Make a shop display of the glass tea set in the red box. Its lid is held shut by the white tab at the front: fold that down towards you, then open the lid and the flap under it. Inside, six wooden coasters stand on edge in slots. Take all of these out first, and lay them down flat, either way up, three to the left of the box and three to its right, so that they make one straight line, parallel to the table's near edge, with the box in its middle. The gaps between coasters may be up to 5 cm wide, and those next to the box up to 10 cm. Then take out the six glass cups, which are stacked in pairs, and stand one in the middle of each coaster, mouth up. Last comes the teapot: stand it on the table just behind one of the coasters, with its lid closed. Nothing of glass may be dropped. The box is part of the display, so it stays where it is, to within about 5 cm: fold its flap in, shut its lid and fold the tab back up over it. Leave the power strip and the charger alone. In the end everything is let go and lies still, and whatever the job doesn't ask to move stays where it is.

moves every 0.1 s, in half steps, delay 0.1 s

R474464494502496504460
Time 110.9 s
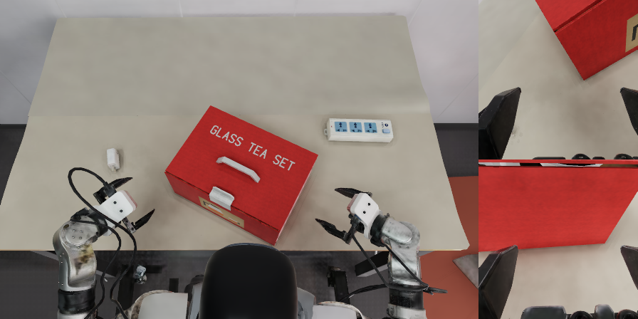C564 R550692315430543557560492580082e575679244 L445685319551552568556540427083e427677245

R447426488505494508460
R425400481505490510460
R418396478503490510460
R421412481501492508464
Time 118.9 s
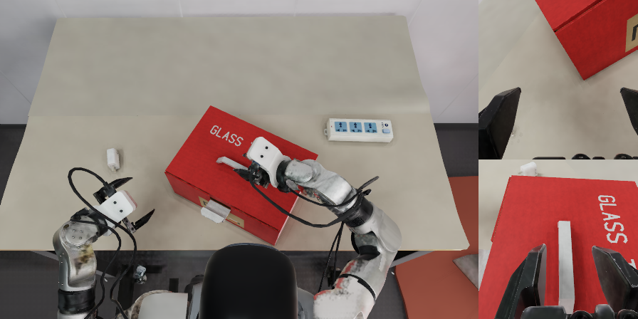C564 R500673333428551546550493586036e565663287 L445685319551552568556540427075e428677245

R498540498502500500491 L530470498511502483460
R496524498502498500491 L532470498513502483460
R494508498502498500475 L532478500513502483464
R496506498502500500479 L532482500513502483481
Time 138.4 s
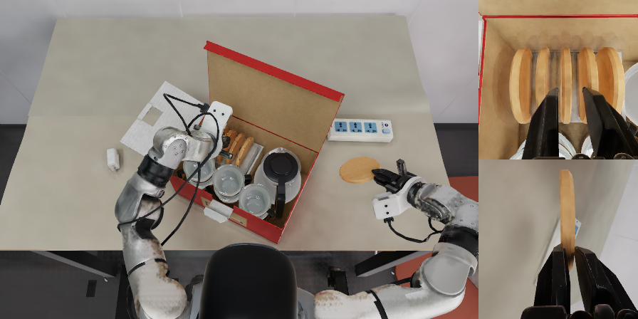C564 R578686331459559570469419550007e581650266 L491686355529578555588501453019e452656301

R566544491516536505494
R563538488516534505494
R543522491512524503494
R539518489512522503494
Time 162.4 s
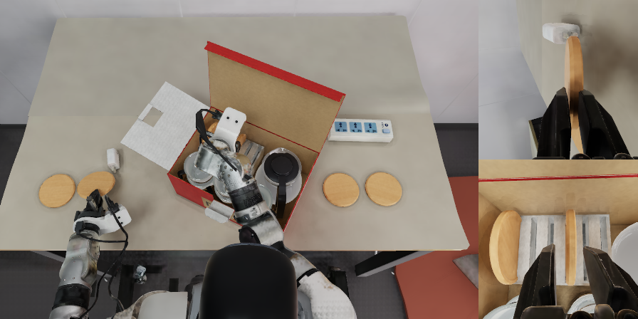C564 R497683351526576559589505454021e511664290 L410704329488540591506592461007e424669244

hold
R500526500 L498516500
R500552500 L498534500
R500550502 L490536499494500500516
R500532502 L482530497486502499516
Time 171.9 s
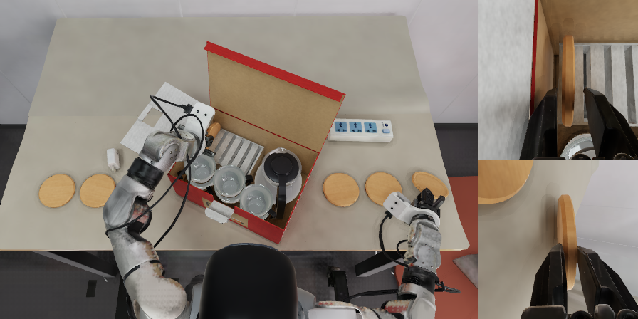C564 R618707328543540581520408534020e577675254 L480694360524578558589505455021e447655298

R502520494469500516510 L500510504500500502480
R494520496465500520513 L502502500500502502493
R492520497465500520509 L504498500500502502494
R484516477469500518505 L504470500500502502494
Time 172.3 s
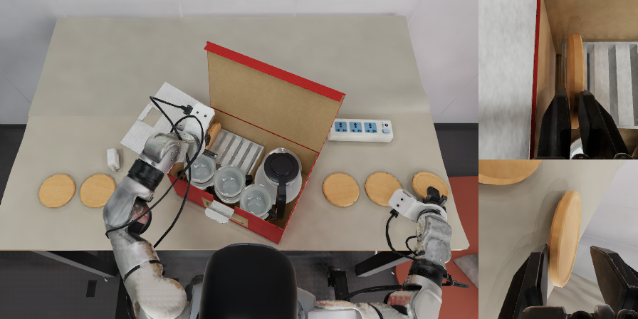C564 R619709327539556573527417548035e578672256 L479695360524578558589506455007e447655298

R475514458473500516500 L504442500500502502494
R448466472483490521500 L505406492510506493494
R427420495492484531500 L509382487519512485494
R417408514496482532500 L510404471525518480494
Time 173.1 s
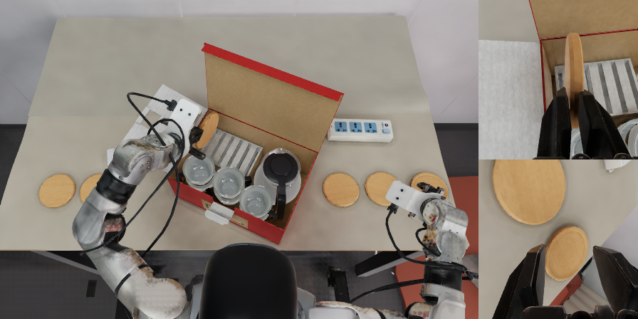C564 R601694324513577563540438568037e582662252 L478674353543560567583504444007e434651288

R425458517496490522500 L513458459540528473494
R421464513494488522500e497502520 L507458459544528475494
R421472511492488523500e498504522 L505456460547528477494e467518430
R420476509492488525482 L501456458549528479494e473516432
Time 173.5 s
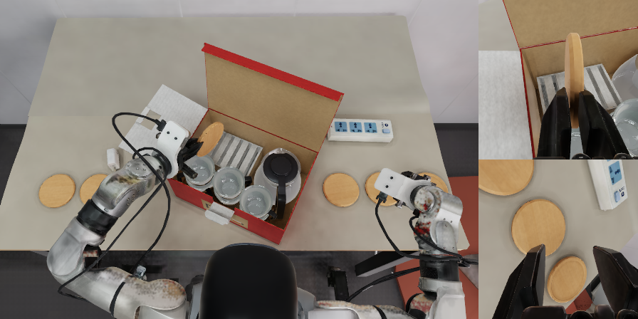C564 R588686327499579561542445572037e582660255 L478673344561540569574503433007e426655275

R420478507492488525482 L495454458549526479494
R416484506490488525490 L485452457551526482494
R414486506490488525500 L483456451551528484494
R412490506490488525500 L472462448554528492494
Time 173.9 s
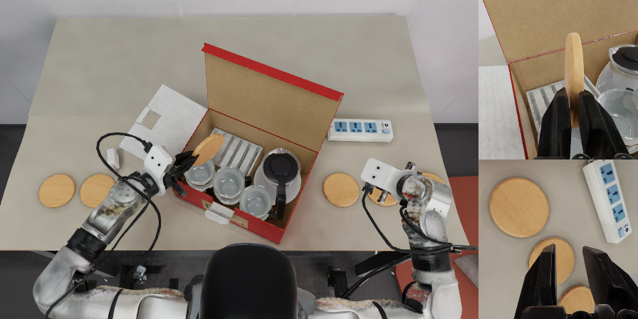C564 R574682329484580557544454577020e582660260 L476671336574517565564510424007e422657264

R412492506490488525500 L462466444552526498494
R414494506490488523500 L452474443551524507494
R414496504490488523500 L446482444547520515494
R414496504490488523500e488496535 L438490448544516523494
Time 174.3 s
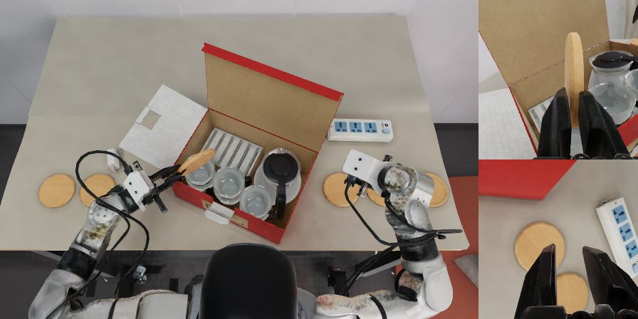C564 R560679331470580552544463582020e580661266 L469667326583500555553531421007e421660255

R412496504489488521500e486494535 L436498450540512527494
R412498504489488521500 L433504457534508534494
R412500504489488521500 L433510461533504538494
R414498504489488519500 L434518468529498540494
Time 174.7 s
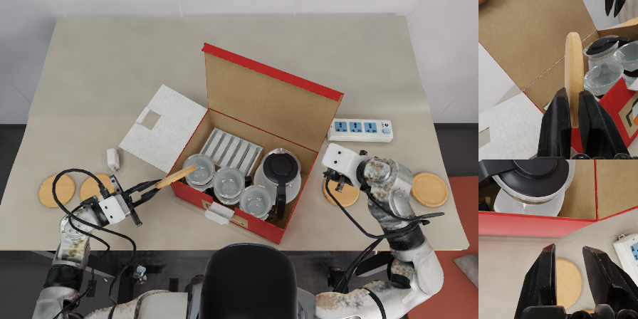C564 R546678332456577546543473586020e577661273 L458667318586504550540556427007e422662250

R414496506491490519500 L436522474525494540494
R414498506491490517500 L443530484521490543494
R414500506493490517500 L447534490519486545494
R416498508493490515500 L454542497515482543494
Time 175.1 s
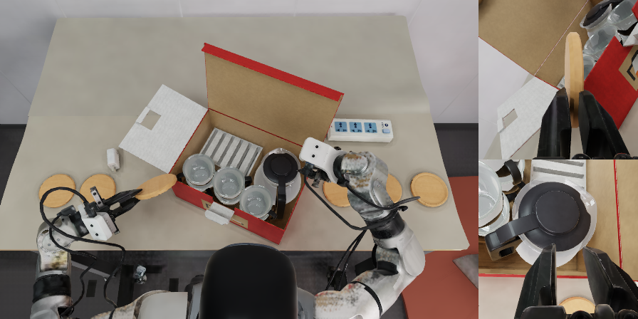C564 R533678333447574540541481589020e572663279 L449670315583514554529572437007e422664247

R416500508493492515500 L456546503515480543494
R416500510493492515500 L463550511513478541494e509524483
R416502508491492515500 L467554514511476541494
R416500510493492513500 L473556520511474539494
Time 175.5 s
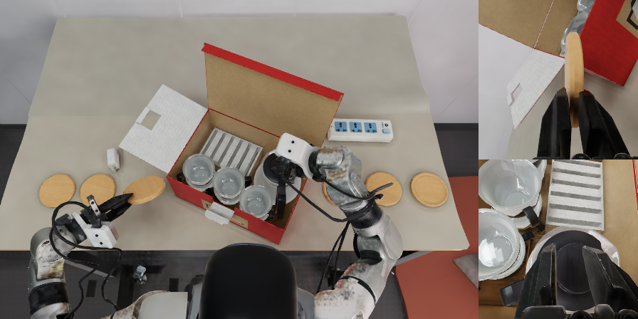C564 R518678335438570535538488592020e565665286 L442678316571527566517584448007e423667245

R416502510493492513500 L475558522509472541494
R416506510493492513500 L478562526509470539494
R416508510495492512500 L480564529509470539494
R444502506498492506500 L485542519506480528494
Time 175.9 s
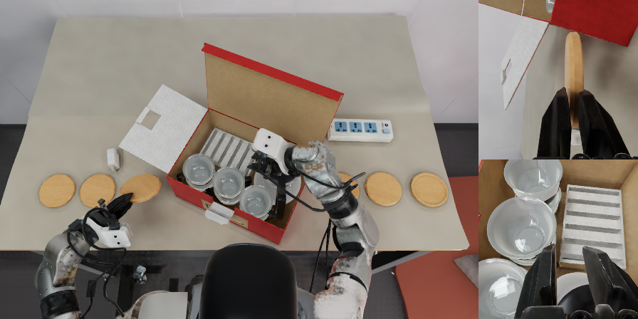C564 R504680337431566529536496593020e556667291 L439688320552535578505590456007e426673242

R452508505498492506500 L489542517504480524494
R454514505498492506500 L491546517504480522494
R448516504499492508500 L493550519504480522494
R468508502500494504500 L495534510501488518494
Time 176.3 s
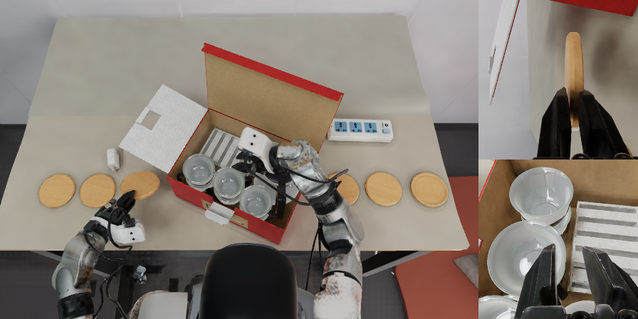C564 R496683338426563525533501594020e550669293 L437696325535537586497592461007e430679241

R482502499 L496530504499490512494
R488498497 L496528504499492510494
R488496495 L496530504499492508494
R488498495 L498526502499494508494
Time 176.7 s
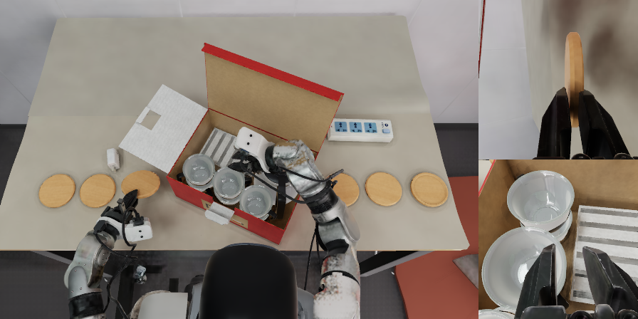C564 R495683339425562524533502595020e549670293 L437699327529538588494592462007e432682241

R488498495 L498524500498494506494
R490496497 L498522500500494506494
R494496498 L498522502500494506494
R496496500 L498522500498494506494
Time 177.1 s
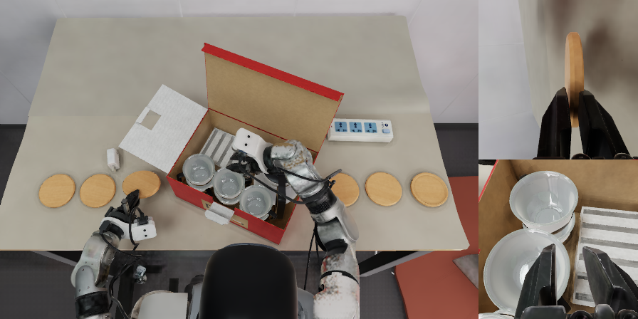C564 R494684338425562524531502595020e549670293 L437702328525538589492592462007e434684241

R498496500 L498516498498496506494
L500510496
L502504496
L500504496
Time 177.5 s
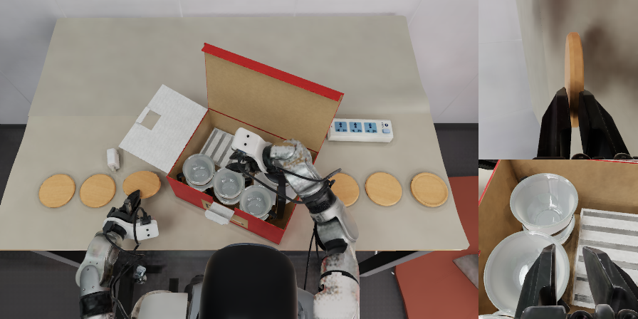C564 R493683338425562524531501595020e548670293 L437704328523539589491592462007e435685242

L500504494
L500506494
L500506496
L500504496
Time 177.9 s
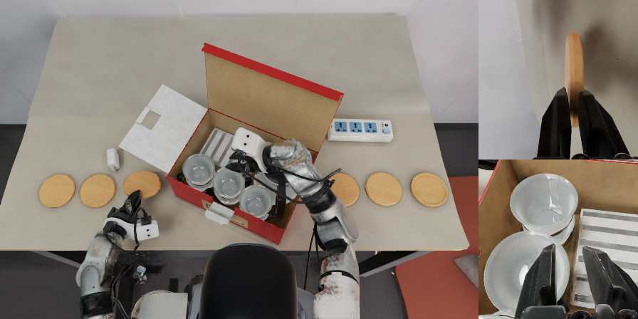C564 R493683338425562524531501595020e548670293 L437704328522539589490592462007e435685241

L500502498
hold
hold
hold
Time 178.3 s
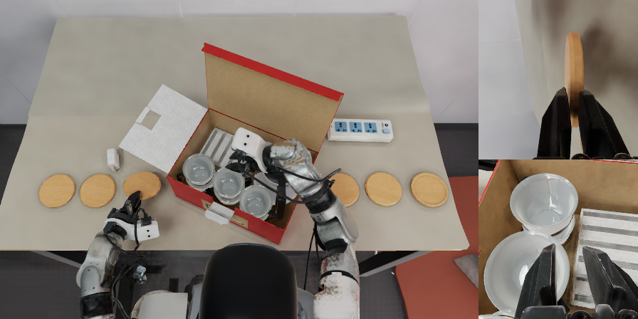C564 R493683338425562524531501595020e548670293 L437705328522539589490592462007e435685241

L500516500
L500532500
L490534505492500501516
L483524509488502501516
R496528496500496504500 L484516505476502504520
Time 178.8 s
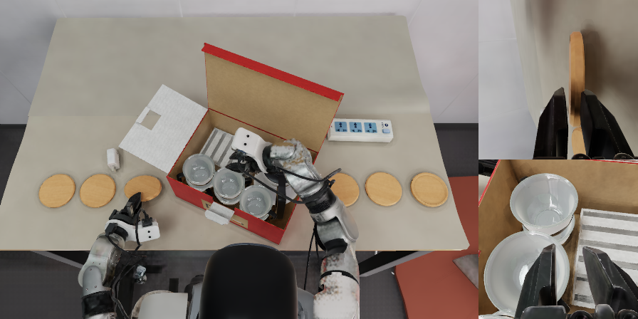C564 R493683338425562524531501595020e548670293 L436709328522541588490591460015e435686242

R489554493501492508500 L494514498468500504510
R494554494500494506500 L500512496462500507513
R498538498 L502510498462500507509
R500520500502500500480 L496506478468500504505
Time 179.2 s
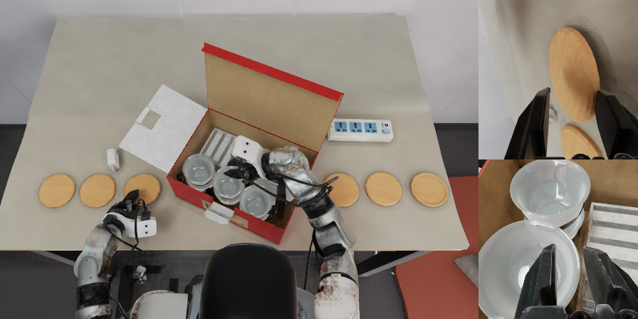C564 R492690337422559521527502596020e548674291 L434712328520559578485581443035e432683245

R502518500500500498480 L493502458474498502500
R504514500498500498490 L508470463482506499500
R506512500498502498490 L523438482488512495500
R506510498496502498490 L536420494489516491500
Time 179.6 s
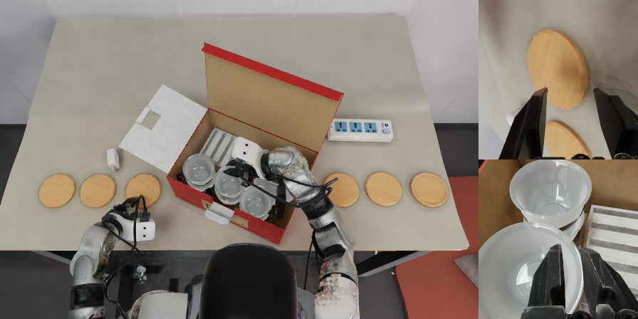C564 R491690337421558521526500597012e548675291 L435709322521571567482570431037e429679245

R506510498 L528442494491512491500
R506498498 L534444500491512489500
R504486500 L542442503491512489500
R504474498 L552432504489514487500
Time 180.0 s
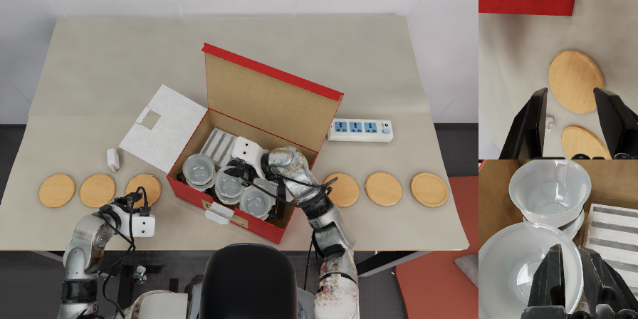C564 R492690337423560521528501596011e548674291 L442699322531574560479567428037e426675248

R502476500 L538450501491510489500
R508436503502504506490 L544448501487510487500
R517398509505508510490 L556442502483514483500
R539394513505516512490 L566438501481516479493
